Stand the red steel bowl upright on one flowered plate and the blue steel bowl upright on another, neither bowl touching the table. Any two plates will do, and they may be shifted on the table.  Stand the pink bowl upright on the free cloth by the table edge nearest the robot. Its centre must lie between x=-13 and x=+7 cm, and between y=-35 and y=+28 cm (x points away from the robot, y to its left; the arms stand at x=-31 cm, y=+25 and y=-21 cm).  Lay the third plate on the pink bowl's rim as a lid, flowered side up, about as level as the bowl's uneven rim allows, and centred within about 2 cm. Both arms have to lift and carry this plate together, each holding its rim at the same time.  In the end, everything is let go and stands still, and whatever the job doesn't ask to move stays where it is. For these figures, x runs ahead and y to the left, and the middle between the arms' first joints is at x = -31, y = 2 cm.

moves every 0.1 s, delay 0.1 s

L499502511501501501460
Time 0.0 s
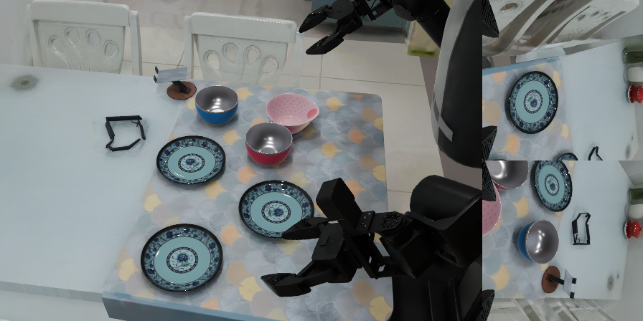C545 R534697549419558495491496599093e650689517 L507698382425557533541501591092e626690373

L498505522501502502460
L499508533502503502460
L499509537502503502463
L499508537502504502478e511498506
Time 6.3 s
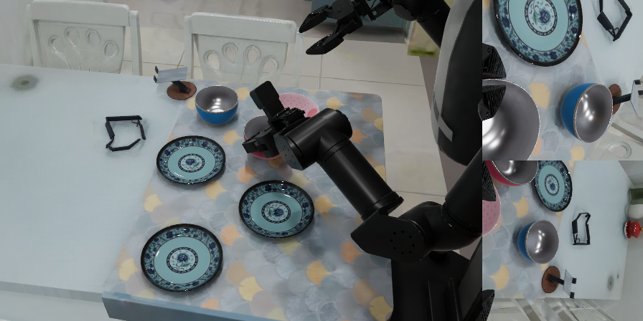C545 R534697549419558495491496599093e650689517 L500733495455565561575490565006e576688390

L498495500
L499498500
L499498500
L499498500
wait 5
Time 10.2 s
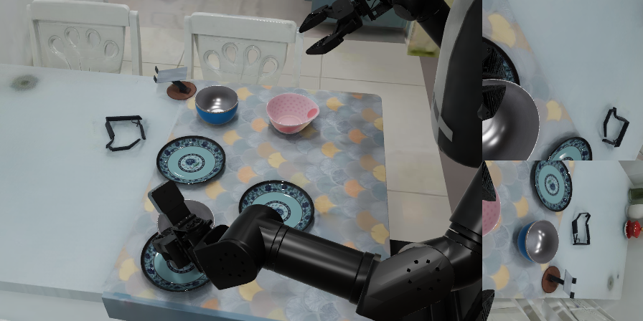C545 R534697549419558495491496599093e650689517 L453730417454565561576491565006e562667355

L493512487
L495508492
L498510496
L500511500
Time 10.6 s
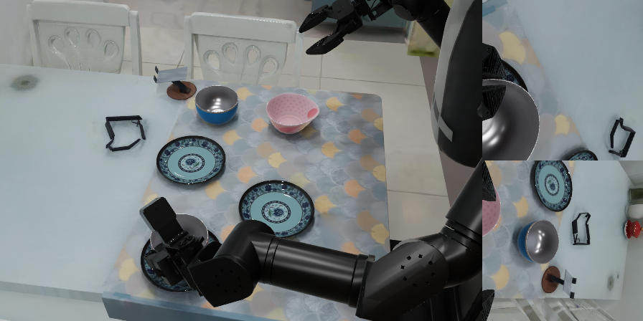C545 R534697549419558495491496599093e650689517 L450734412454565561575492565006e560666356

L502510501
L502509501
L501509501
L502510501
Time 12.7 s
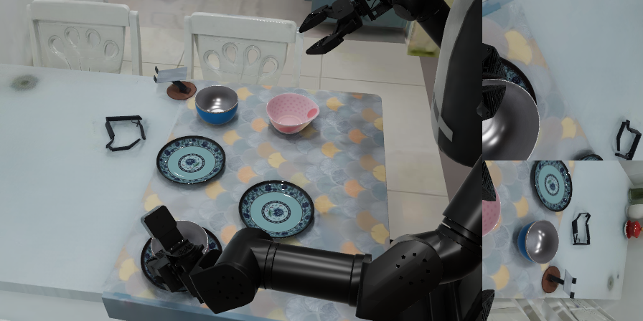C545 R534697549419558495491496599093e650689517 L450739412454565561575491565006e560668359

L501503500
L501503500
L501502500
L501502500
L501502500
L501502500
L501502500
L501502500
L501502500
L501502500
R494503501500500500460 L501502500499500500519
R487506502499500500460 L501502500499500500519
R476510503499499501460 L501501501500500500524
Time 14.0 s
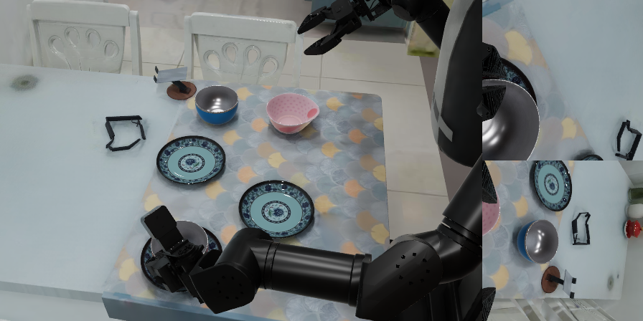C545 R533697549419558494491497600080e648689517 L450739412454565561575492565012e560668359

R469512504499498501464 L501501501500500500515
R466515504498498500479e479501518 L501492501500500500508
R465514505498499500488e479500520 L500484500
R476510504499499500495 L499484499
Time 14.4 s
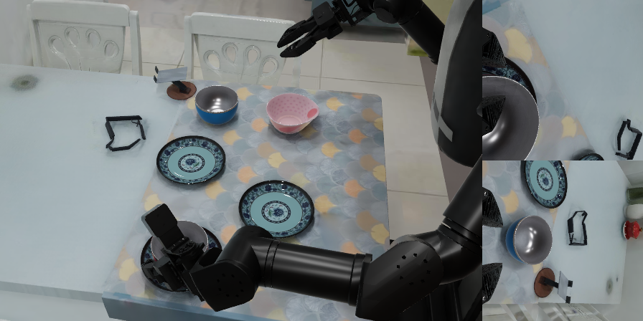C545 R521702551418557492489499599038e640691521 L451738413455565561575491565030e560668359

R476510503499498500500 L503478497501498499500
R472512504498499499500 L508468498503496498500
R476510504 L506471497502497499500
R476508503499499499500e482496517 L517482497503495498500
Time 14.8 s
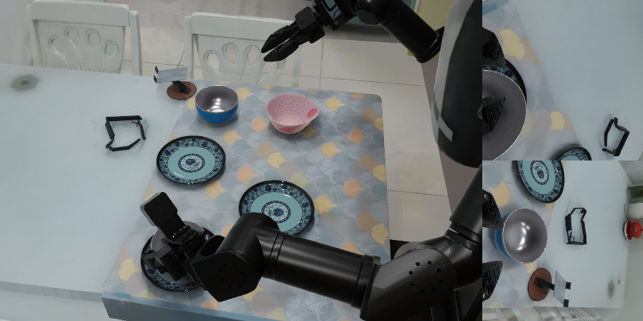C545 R510707553419558489488501599036e632690527 L452727412454564561573488568031e564667353

R473511504499498498500e480494521 L530488499505493496500
R476510504499498497500 L532491498505494495500
R475510503499499496500 L532493497506493495500
R471511504499499496500 L534495498507491495500e535518495
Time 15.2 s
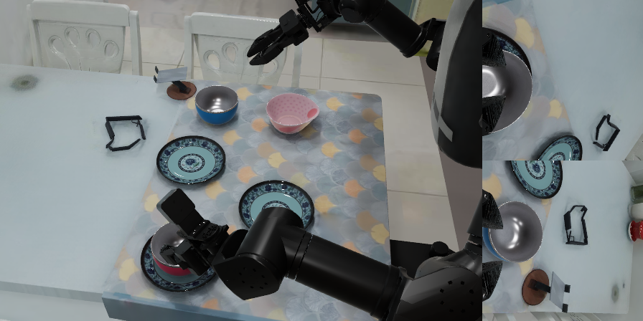C545 R500712554422560486486504599036e623689532 L464723412451563561564478574031e573670348

R474510504499499496500 L532499498505492495500e533518499
R474510504500499495500 L532496501507492495500
R471511504500498494500 L534495500507491495500
R475509504500498495500 L531498499506492495500
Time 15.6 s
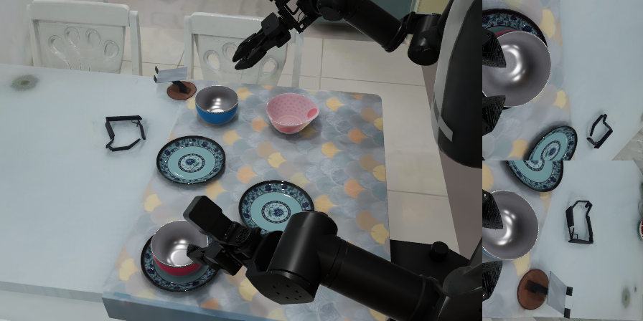C545 R491716555426565485485506599036e613686536 L475722411449562560554468578031e583675348

R476509504500499495500 L531498500506492495500
R473512504499499494500 L533497499507491495500
R475511503499499495500 L532498499506492495500
R480510503500499496500 L529498498505493496500e531513514
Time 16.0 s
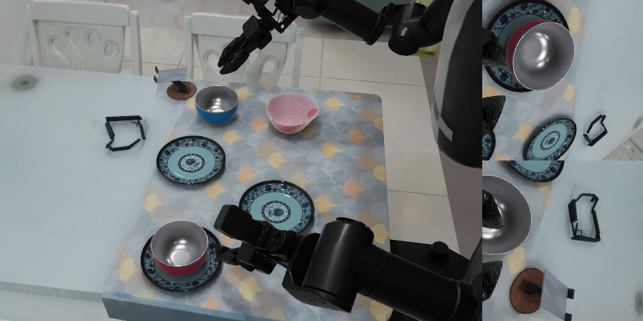C545 R481721557431570483484508598036e601681539 L488722411447560559542458581031e597681350

R484511502500499497500 L525497499504494497500
R487510502500499497500 L522498500504495497500
R490508502 L518498500503496498500
R492506501500499498500 L514499500502497498500
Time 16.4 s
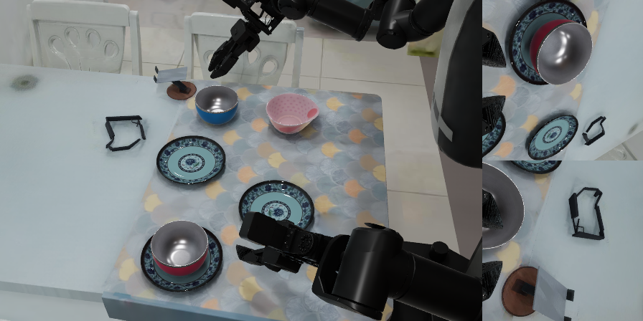C545 R475725557434573482483509598036e593677540 L497721411445559558533451581031e607685355

R496506501 L512499500
R498506500 L509498500501499499500e511497495
R500506500 L509499500501499499500e511496494
R500506500 L508501499501499500500
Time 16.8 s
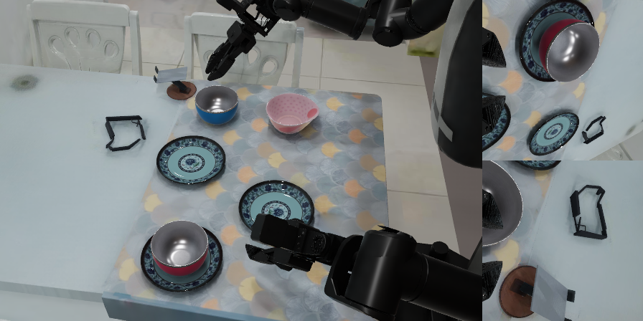C545 R474727558435574481482509598036e591676540 L501720411444559558530449581031e611685356

R500505499 L507500500
R500506499 L507499500501499499500
R500506499 L507498501
R501504499 L504499500
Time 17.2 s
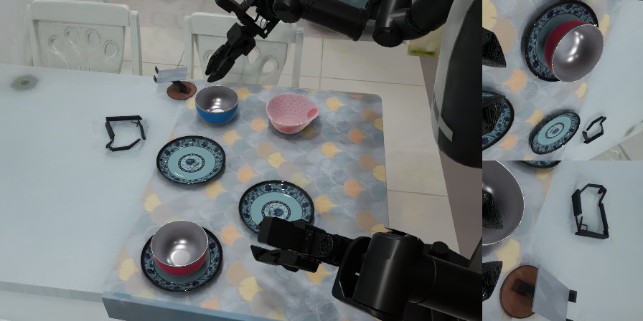C545 R473729558435574481482509598036e591676540 L504721411444559558528447580031e614685355

R501502499 L502500500
hold
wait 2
R499511498
R499522497
